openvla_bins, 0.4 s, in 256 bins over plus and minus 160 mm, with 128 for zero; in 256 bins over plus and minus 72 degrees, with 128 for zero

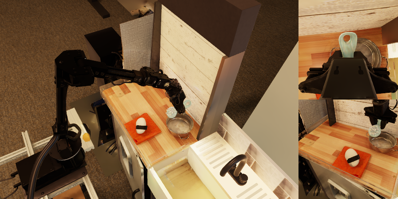R 103 28 875, 36 50 79, 41 67 -61, 21. Camera 748, 0 -67 -74

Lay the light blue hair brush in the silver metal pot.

136 155 143 129 131 125 0
